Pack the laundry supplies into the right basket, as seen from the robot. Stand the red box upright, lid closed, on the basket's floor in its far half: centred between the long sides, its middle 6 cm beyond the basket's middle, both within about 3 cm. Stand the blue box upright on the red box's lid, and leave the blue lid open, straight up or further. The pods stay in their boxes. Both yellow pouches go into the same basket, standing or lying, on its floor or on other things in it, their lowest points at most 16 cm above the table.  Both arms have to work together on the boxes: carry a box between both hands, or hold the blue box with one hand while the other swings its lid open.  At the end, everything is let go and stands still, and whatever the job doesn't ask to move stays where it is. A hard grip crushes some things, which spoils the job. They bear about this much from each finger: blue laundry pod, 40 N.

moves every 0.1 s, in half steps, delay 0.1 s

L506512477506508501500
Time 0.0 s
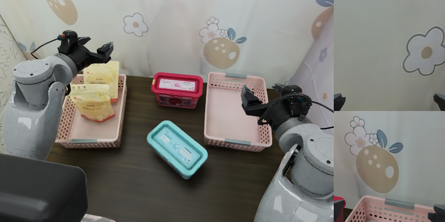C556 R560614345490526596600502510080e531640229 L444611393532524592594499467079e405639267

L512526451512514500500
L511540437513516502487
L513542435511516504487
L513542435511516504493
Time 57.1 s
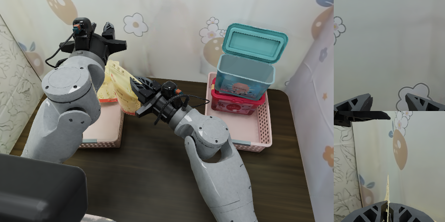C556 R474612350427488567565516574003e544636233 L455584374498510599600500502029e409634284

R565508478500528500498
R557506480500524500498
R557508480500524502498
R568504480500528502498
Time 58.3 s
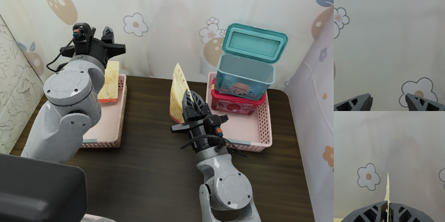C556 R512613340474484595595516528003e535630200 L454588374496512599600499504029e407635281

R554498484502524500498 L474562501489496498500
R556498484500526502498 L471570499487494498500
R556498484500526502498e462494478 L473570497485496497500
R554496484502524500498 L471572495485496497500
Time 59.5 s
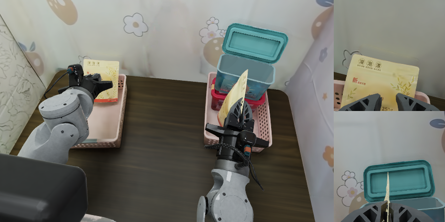C556 R547611332529482594595518474003e517628192 L438628369492544590599493512012e397639260

R543492492502526500498 L472566479477498494494
R539494493502524502498e463514523 L474562480479496494500
R522496498502512500498e474508515 L484536489487498498500
R516498499502512500498 L488530492487498498496
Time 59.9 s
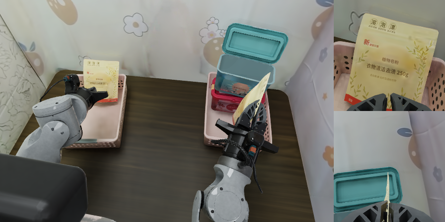C556 R555610330545481587589518458003e511630195 L433640365493557582598490515003e397639255

R522498496500516500498 L491538494485498497500
R518498499502514502498 L489538494485498497500e487496506
R514498500502512500498 L491532494487498498500e479494510
R510498500502510500498 L490520500492500499500
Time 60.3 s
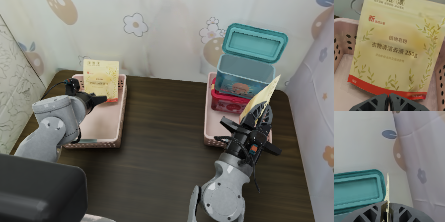C556 R560611329554480582584519449003e507631198 L432647363494565576598490516000e397639255

R506498501502508500498 L496518503494500499500
R502500502 L495514505496498499500
R500500502500504500498 L499512504496500499500e486494515
R500500502 L499512504496500499500e481492518
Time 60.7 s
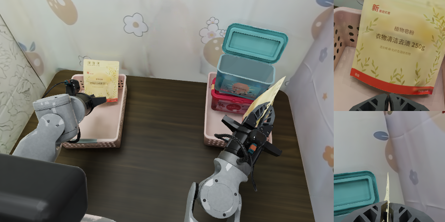C556 R561611328558480579581519445003e505632200 L431651364495568573598489517000e396639256

R498500502502504500498 L497510505496500501500
R500500502502506498498 L501512504
L501508504498500500500
L500504502
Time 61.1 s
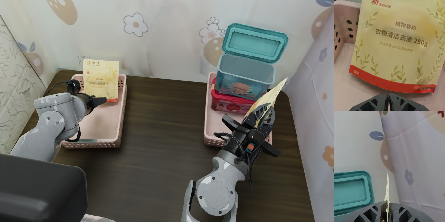C556 R562612328560480577580519442003e504632201 L431653364495570571598490517000e393638258

Le490496510
Le489496508
hold
hold
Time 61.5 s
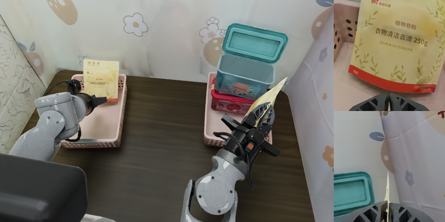C556 R562611328561479577580519442003e504633202 L431653365495570571598490517000e392637259

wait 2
R505522503496500503498 L499514506
R510542508493500505498 L498526513
R515556514489500508498 L497536517498502502500
R515562516489500508498 L497540519501504504500
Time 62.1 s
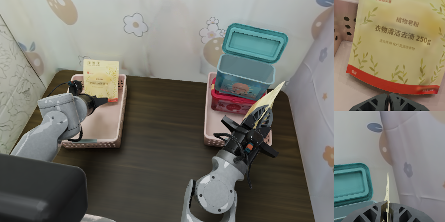C556 R563617330561484577579519442003e504633202 L431656366495570571598490517000e391637259

R515564516489500508498 L495536519
R515566514489500508498 L497534515
R512556508493500505498 L500524522e489492520
R507548505494500503498 L501518528e495494529
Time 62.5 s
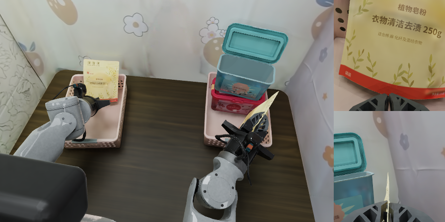C556 R565630332562493578578519440003e505634205 L430663370495570571598491515000e390636261

R505534503 L502514534
R502524502 L502514536
R502516500 L504516532
R502512500 L503514530
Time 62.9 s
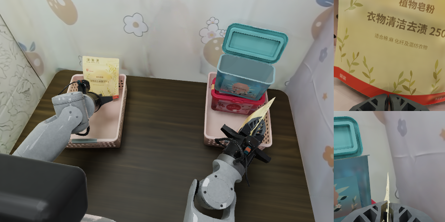C556 R566636333562495578578519440003e505635206 L431666377495570571598491515000e390635266

R502506500500500500528 L503512526
R500506500498500500528 L502510524
R500506500498498500519 L503506518
R500506500 L502504514
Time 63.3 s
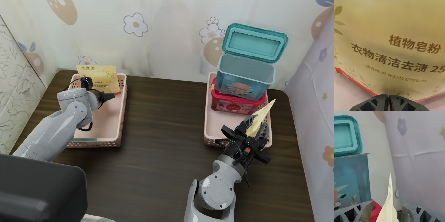C556 R566637333562494579578519440028e505635206 L431669382495570571598491515000e391635270

R499496494e489496496 L502496498
R496486489e484494493 L499488484
R491470481 L498472466
R484458478 L494460456
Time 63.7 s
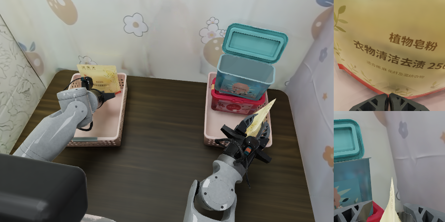C556 R565634332561494579578519441030e504634205 L431667380495570571598491515000e391635269

R487474486 L497472472
R495496495 L498492490
R500506498 L500500498
R500506498
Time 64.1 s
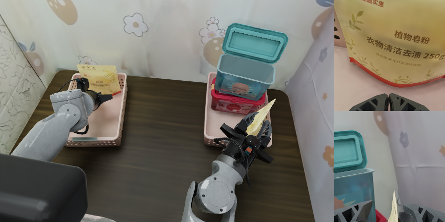C556 R564629330561494579578519441030e502633202 L431663376495570571598491515000e390635266

R500506498
R500506498
R500504498
hold
hold
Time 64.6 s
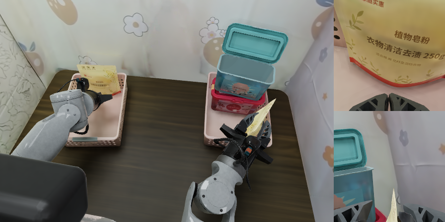C556 R563630330561495579578519441030e503633202 L431663376495570571598491515000e390635266

hold
R489488506500490500500 L498480488502500502500
R478476512500478498500 L494458477505498503500
R466472516499472496500 L492444469513492506500
R457480522499470494500 L494440467520488509500
R465486518499478496500 L503458469513494506500
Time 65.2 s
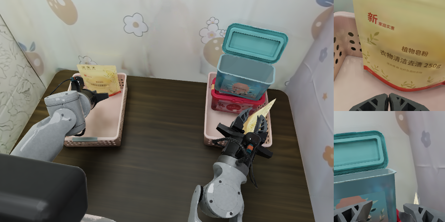C556 R556625334545494589588518457030e508632199 L428652371487563577598495521000e390636262

R459492521497476496500 L504462477516494507515
R442492528499468496500 L495454481524490512515e511508472
R459492521499478496500 L503474483516496507510e516510473
R457496524499478496500 L503476485511500504524
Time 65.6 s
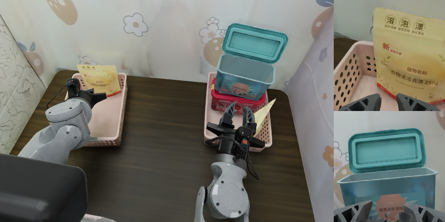C556 R548624338530495595594516471030e514632198 L427644367480552583597498525014e390636259

R440496531501470496500 L492454489518498509523
R456498526499478496500 L494462491516500507512
R454500526500478498500e518510519 L498476490509502505500e508504476
R439498533500472498500 L496476490507502503500e516508473
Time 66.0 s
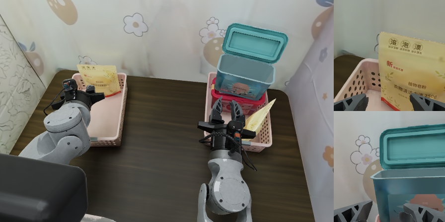C556 R538624343513495599598514488030e519633200 L426637366477542588597500525037e389636256

R452500529499478496500 L496484490
R452498529501476496506 L497492496
R441504533500472498506
R450502529499478496500
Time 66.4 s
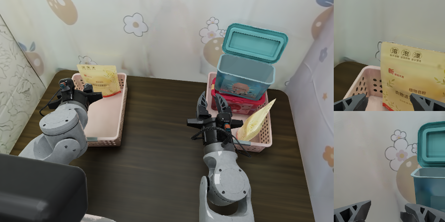C556 R527625348495496600599512506034e524635205 L426634364477540589597500525037e391637253

R448502529501476496506 Le516506487
R441506533501472496506 Le520506484
R451504531500476498500
R449504531500476498507
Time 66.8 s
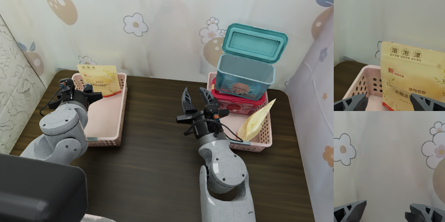C556 R515626354476496597597511524041e530637213 L426634364477540589597500525037e393638252

R441506535501474496506
R447506532501476496500
R447506532499476496506
R441508535499474496506e507506564 Le514504487
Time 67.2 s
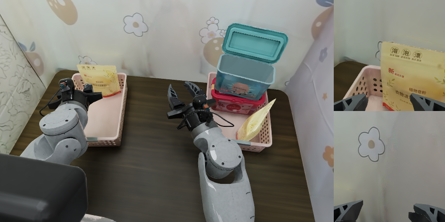C556 R502628361457498590590509543049e534638224 L426634364477540589597500525037e393638251

R447506534502476498500e504504560 Le514504487
R447506536502476498507
R441508537501474496507
R449506533501476496500
